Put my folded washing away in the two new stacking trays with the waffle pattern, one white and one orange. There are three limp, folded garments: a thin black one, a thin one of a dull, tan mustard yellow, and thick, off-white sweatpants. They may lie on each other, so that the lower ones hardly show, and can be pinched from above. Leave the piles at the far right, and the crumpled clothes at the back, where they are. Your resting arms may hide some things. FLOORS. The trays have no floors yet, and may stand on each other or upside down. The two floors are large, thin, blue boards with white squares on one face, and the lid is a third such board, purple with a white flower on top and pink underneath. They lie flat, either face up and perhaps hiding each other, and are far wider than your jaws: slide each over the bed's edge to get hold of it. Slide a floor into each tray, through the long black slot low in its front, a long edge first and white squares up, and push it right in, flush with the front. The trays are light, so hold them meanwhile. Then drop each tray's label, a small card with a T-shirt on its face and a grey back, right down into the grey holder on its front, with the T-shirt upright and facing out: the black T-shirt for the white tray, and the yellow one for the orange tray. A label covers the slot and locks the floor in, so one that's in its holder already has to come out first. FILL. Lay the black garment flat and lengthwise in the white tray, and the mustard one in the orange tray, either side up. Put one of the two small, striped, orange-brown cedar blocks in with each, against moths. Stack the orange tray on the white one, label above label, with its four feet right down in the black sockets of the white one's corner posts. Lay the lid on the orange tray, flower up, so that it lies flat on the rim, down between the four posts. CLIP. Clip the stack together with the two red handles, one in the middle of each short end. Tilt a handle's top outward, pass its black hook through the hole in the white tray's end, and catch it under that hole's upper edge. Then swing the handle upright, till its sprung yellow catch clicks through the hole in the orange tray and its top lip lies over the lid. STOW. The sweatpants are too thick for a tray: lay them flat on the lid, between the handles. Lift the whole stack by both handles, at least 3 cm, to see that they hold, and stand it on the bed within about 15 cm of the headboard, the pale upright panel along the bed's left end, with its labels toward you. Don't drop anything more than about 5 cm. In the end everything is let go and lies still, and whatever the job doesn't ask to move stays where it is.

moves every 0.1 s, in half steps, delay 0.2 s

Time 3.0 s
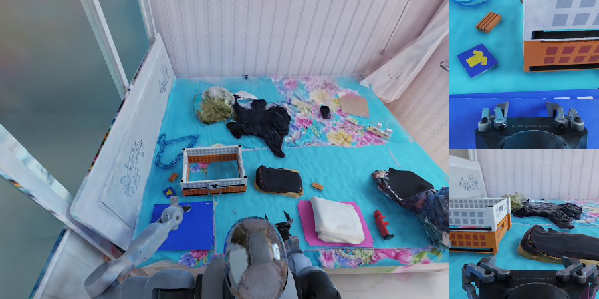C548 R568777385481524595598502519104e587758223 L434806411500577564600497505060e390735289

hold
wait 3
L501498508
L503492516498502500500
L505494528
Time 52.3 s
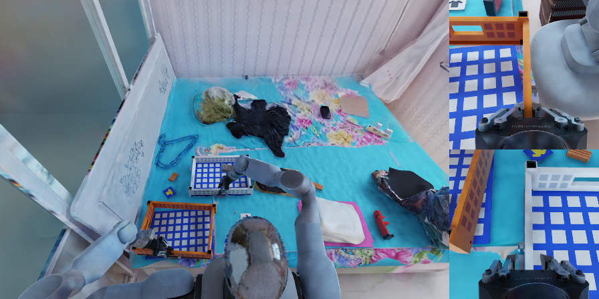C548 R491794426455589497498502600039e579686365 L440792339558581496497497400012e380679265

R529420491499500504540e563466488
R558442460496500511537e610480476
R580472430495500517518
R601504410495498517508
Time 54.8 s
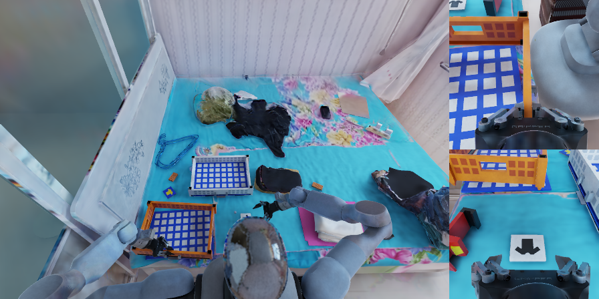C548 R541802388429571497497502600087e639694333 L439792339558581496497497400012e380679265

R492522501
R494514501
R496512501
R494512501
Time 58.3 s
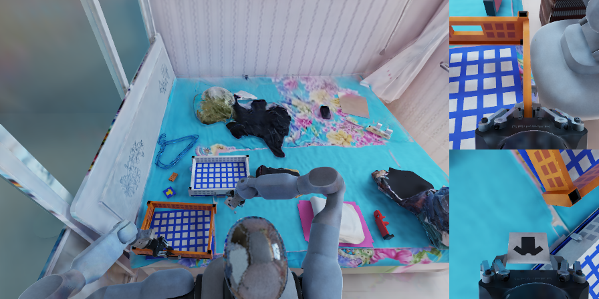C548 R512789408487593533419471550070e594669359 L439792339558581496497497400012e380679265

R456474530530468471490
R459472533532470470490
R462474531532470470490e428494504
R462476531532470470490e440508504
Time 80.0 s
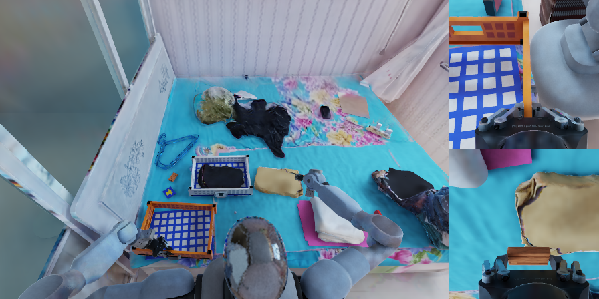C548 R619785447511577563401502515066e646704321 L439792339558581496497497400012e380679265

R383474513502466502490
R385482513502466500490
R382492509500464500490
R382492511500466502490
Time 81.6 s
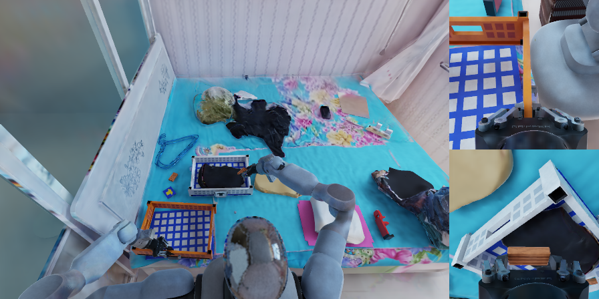C548 R524781454451577541436501423066e613698354 L439792339558581496497497400012e380679265

R452526514500486500490
R482542511
R501556504
R498556500
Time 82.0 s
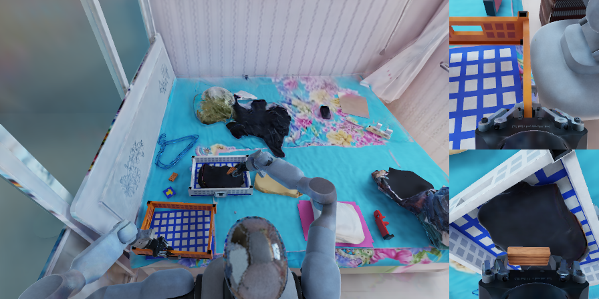C548 R513785456447577536445501416066e601699360 L439792339558581496497497400012e380679265

R496544501
R498534500
R496514503
R498504502
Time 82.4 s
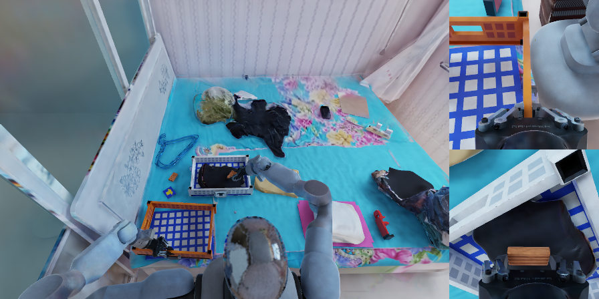C548 R513795456447577536445501416066e599703361 L439792339558581496497497400012e380679265

R498500500500498500518
R498500500500498500518
R496500501502500500516
R494498501502500500505
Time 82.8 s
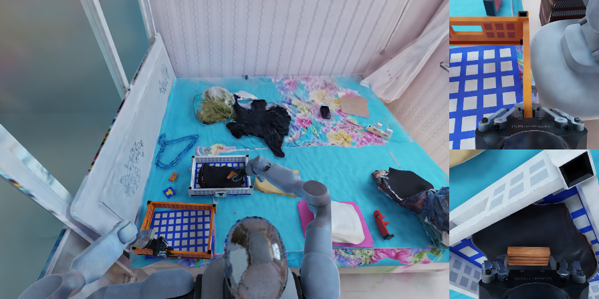C548 R513796456447577535446501416078e599704361 L439792339558581496497497400012e380679265

R493498497
hold
hold
hold
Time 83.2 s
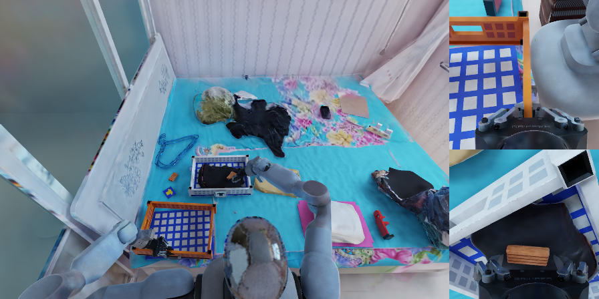C548 R512795456447577536446502416082e599703361 L439792339558581496497497400012e380679265

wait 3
R506484497 L503484506
R511470494 L508468513
R529446491 L515440528
R540434487 L520420535
R574442492 L523412541
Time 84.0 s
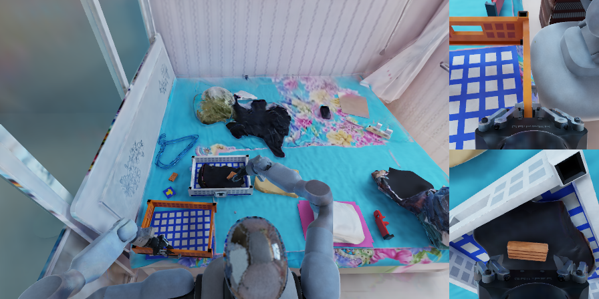C548 R515790455447577536446502416082e603701359 L441786341558581494497495400012e380679264

R599456496 L523412541
R624468502 L528426548
R626468501 L538438559504500499490
R626468503 L553464574
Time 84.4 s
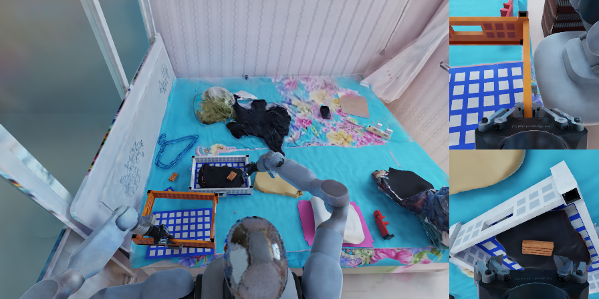C548 R534780454447577536446502416082e615694354 L444769349557582495498495400012e380683266

R626470503 L559482586504498497490
R623470506 L566494590
R621470506 L564496591
R600476506 L564496593
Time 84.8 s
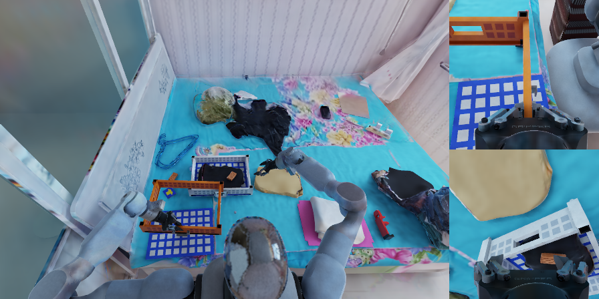C548 R558774454447577535446501416082e624690347 L454765364557582497500496400012e379695279

R584480506 L564494595502498498490
R553488501 L564494595
R537492502 L564496591
R516496501 L563498589502498498490
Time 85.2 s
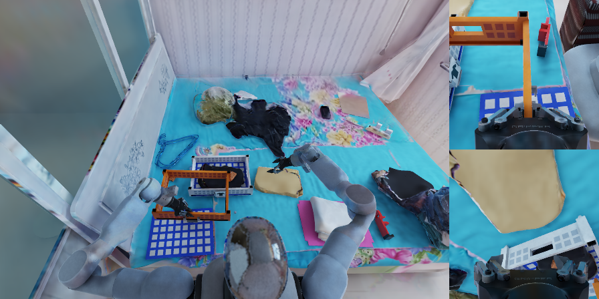C548 R574770455447577536446502416082e629688344 L466765382558582498501497400012e383710299

R508498501 L564496591
R504500499 L564498591
L566498590500498500490e550490593
L563498589e551476589
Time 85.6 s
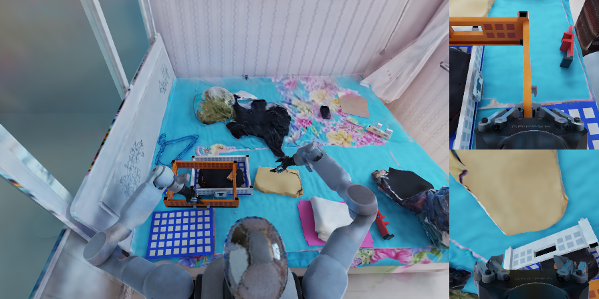C548 R576769455447577536446502416082e629688343 L477766400558581499502497400012e392716317

L560498591
L564498591500498500490
L563498589
L553504574e559474563
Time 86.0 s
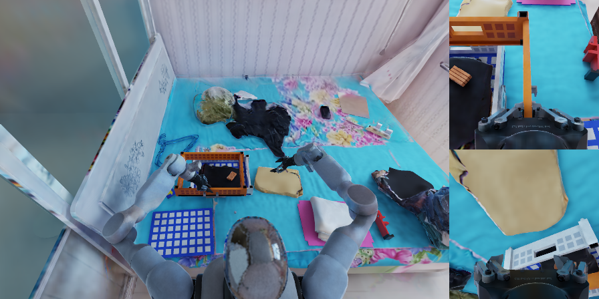C548 R576769455447577536446502416082e629688343 L489766418558582500504497400012e403714334

L545512562e549472551
L523518541
L520516525
L514508512
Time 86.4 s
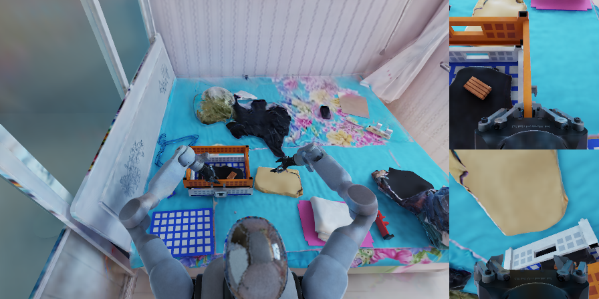C548 R576769455447577536446502416082e629688343 L497768430558582500505497400012e413711344

L513502504e503490504
L510498500e498490502
L506498501
L506496501
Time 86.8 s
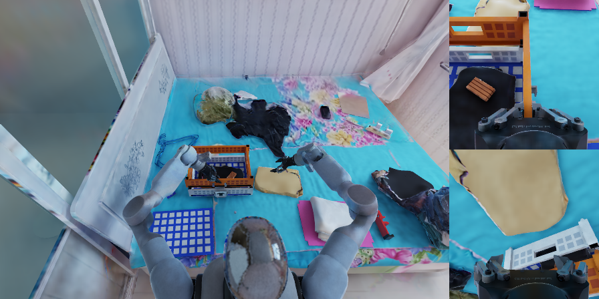C548 R576769455447577536446502416082e629688343 L498770431558582500505496400012e415711346

L506498501
L506496501
L506496501
L506498499
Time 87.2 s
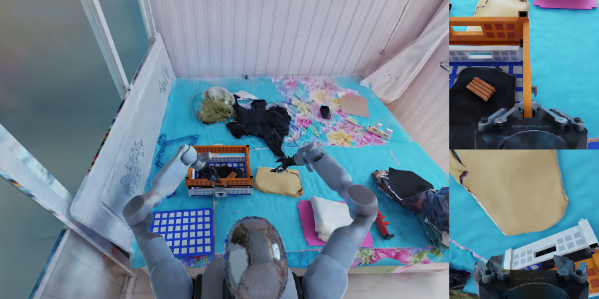C548 R576769455447577536446502416082e629688343 L498769431558582500505497400012e415710346

hold
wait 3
L504510499502498498490
L508518499
L501518496
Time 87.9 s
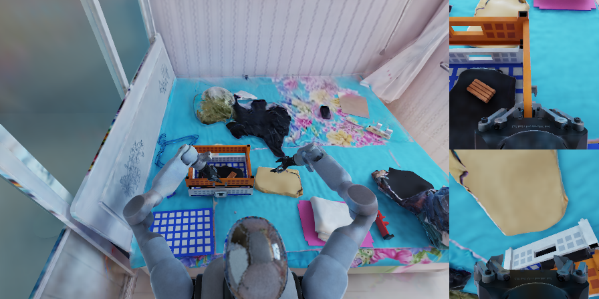C548 R576769455447577536446502416082e629688343 L499769432558581501505498400012e415710346

L494514501
L494514501e494486499
L494516501e494484501
L490518500
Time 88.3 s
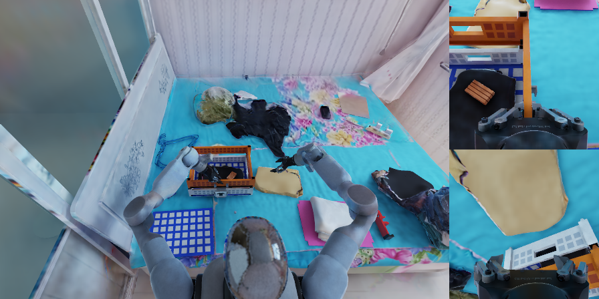C548 R576769455447577536446502416082e629688343 L501772431559581501505498400012e415711346

L488524498
L488528498
L488528498498498502529
L485526496496498503529
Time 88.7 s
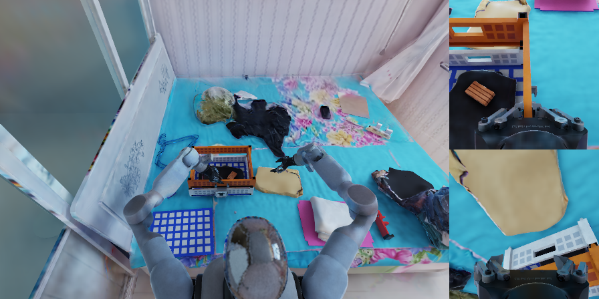C548 R576769455447577536446502416082e629688343 L501772432560580501504498400012e415710346

L487522494496498503524
L492508499498498502507
L494506499
L493506497
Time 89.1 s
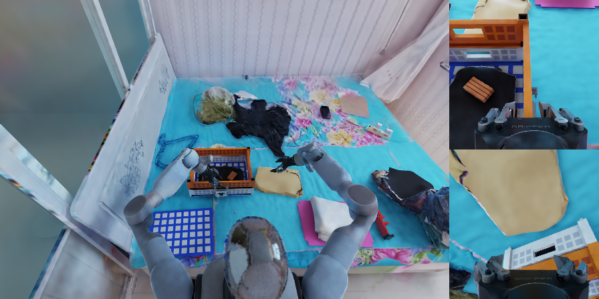C548 R576769455447577536446502416082e629688343 L500775431559581501505498400039e415710346

L495506497
L496504499
L496504499
L496502499
hold
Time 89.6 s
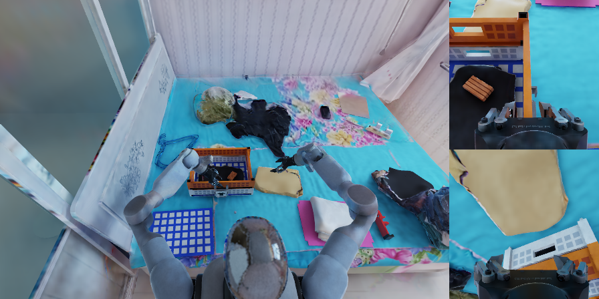C548 R576769455447577536446502416083e629688343 L500776431558581501505497400039e415710346

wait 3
L494484501
L492466501
L483434497502500500540
L476414488500498502540
L460416452497496509529
L452430417496496513511e433434448
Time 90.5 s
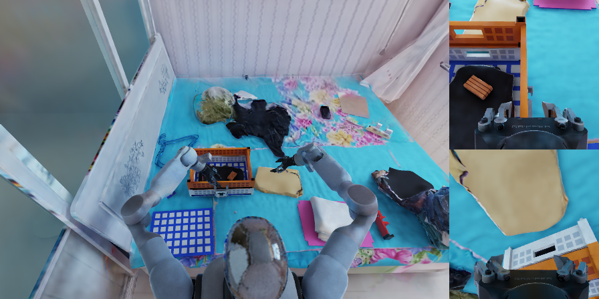C548 R576769455447577536446502416083e629688343 L495764428556583500507495400073e409704342

L445446398495494517500e429430437
L440454396493494521500
L437476401491496522500
L429498412492494524500
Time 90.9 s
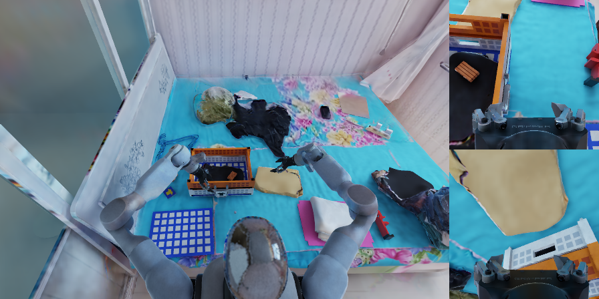C548 R576769455447577536446502416082e629688343 L482755408546589498514491401080e399690332

L417532427490490528500e482368450
L399552440489488532500e500378462
L398572458487490531500
L409584477488490528500
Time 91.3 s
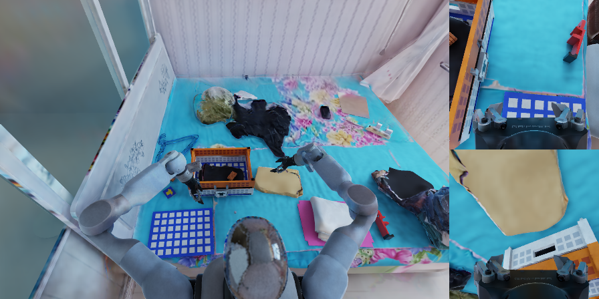C548 R576769455447577536446502416082e629688343 L468761395531595494522486403080e395676325

L431598501490492524500e528486534
L438606518491494522500
L446612527493494517500
L450612531492494515500
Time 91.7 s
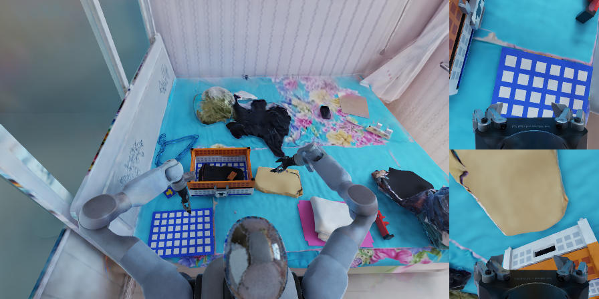C548 R576769455447577536446502416082e629688343 L451780394515598488531484406080e399671328

L460594529492496513500e549522561
L468578526494498511500e549516553
L475548520497498509500
L486532512
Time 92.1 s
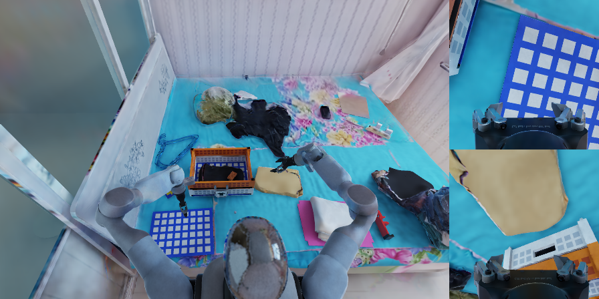C548 R576769455447577536446502416082e629688343 L442800399507598484536482408080e405677337

L500512510
L507504505e516490513
L509498507e516488512
L503496508
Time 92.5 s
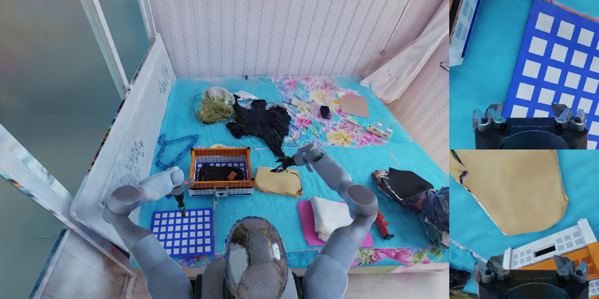C548 R576769455447577536446502416082e629688343 L440804399506598483538482409080e408678341

L505496507
L505498505
L507498505
L505498503
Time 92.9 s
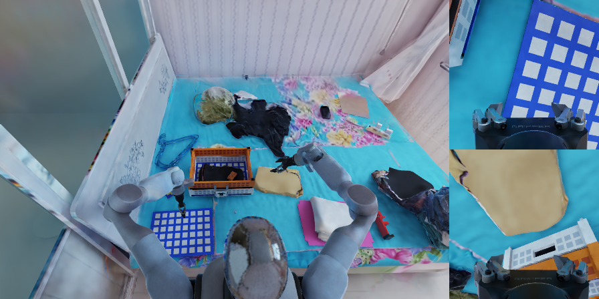C548 R576769455447577536446502416082e629688343 L440804400505598483537482409080e409677341

L503498504
hold
hold
hold
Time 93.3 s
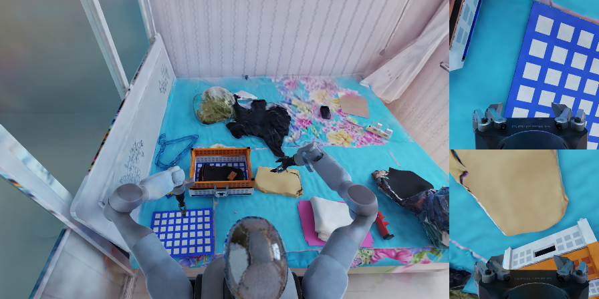C548 R576769455447577536446502416083e629688343 L441804400505598483537482409080e409678342

hold
L500512500
L500526500
L501534496
L501534496e521504519
L502520498e519496515
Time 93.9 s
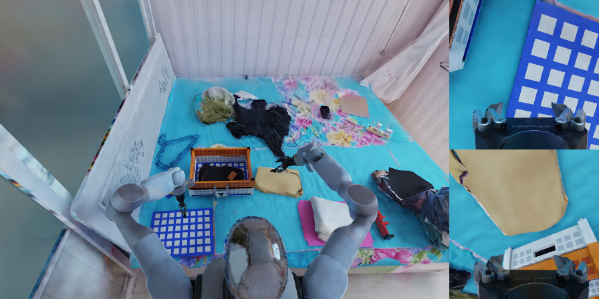C548 R576769455447577536446502416083e629688343 L440807401505599484537483409080e410678343

L491506497
L492504479
L493504461
L493504448
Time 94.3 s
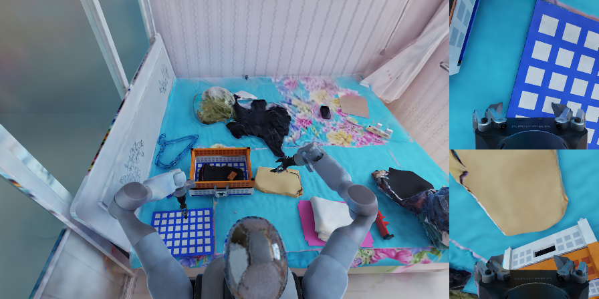C548 R576769455447577536446502416083e629688343 L442809400505599484536483408080e411678344

L492504455e494478489
L494504463e503474495
L491504473
L498504476
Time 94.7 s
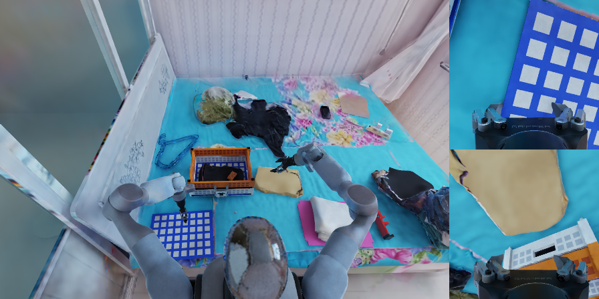C548 R576769455447577536446502416083e629688343 L441809393506599484537483408080e409675341

L498504476
L497504472e515476504
L493504473e517472505
L491504473
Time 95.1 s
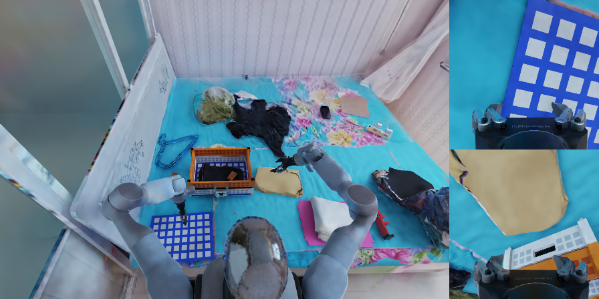C548 R576769455447577536446502416083e629688343 L442809391507599485537483408080e410672341

L496504474
L499504480
L498504486e509492505
L494504489e509492505
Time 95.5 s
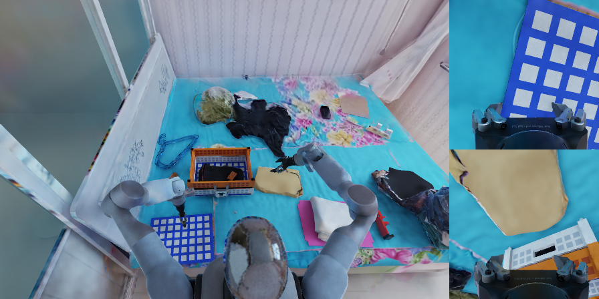C548 R576769455447577536446502416083e629688343 L442809388505599484536483408081e412669341

L494504489
L494504491
L496504490
L497504492
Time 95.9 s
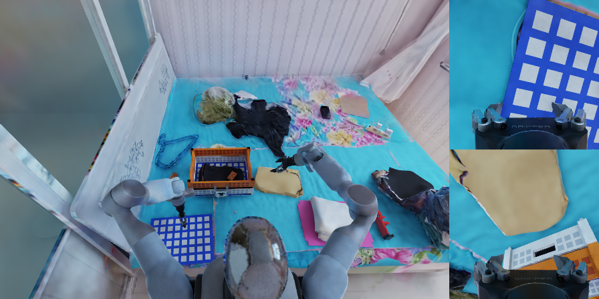C548 R576769455447577536446502416083e630687343 L441809388506599484536483408081e413667341

L497504492
R485494492496504503500 L497488494
R467490483492510503500 L495472497
R425476466487518504500 L502462502508500501500e503456483
R392464449481526505500 L506462499518500499500e493450469
R372458438479528508500 L517476481532502495500
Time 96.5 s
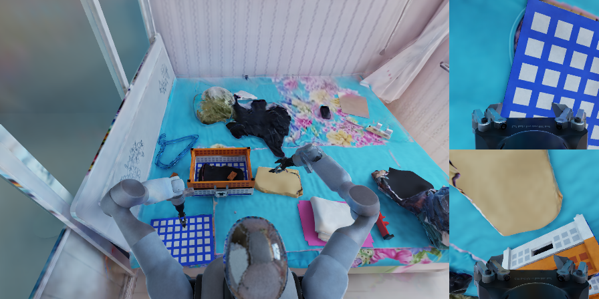C548 R568767451450579536435494424083e631686341 L441804388505599488537487408081e410664337

R370458434479528508500 L526490471545502489500
R387466440477530508500e482458511 L531498452546502486500
R395474444475530508500e467438520 L539496453546504484500e430510410
R426482460474534502500 L541496453546504484500e442520420
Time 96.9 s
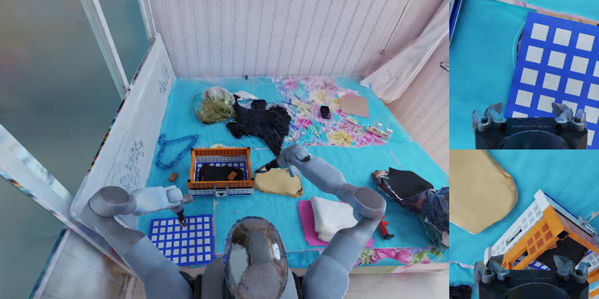C548 R547760440452581535422479442083e631683341 L444801386509598517535513407081e401661325

R440486467474536504500 L533498454546502486500
R460494476473538507500 L535502452546500486500
R471496485473540507500e464460518 L535502452546500486500
R485502494472542505500e462460516 L531506442542502487500
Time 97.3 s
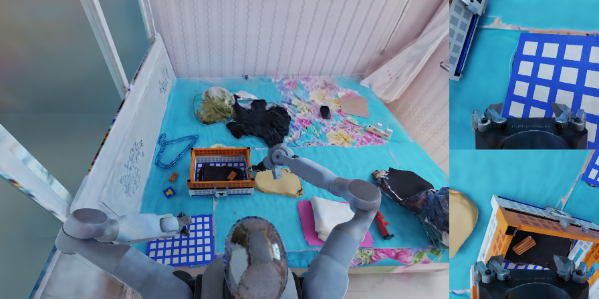C548 R534757433458585530411466471083e624675345 L450797381518583552534545417081e389668310

R494504501472542505500 L524510439541502489500
R496506501471544507500 L512512427540504495460
R496506501471544507500 L502514415536506500460e484582474
R492504499473544507500 L489518398534510507462e490576479
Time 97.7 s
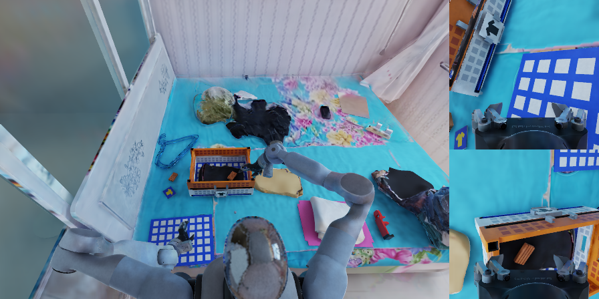C548 R531758431461589523410458509083e618670348 L456794371525558577533570436070e383683303

R492506499473544507500 L478518392532510511481
R491508497471542507500 L467522376530512519492
R491508497469544507500 L466520368528516524500
R490506500471544507500e486526514 L467522362527518526500e496568452
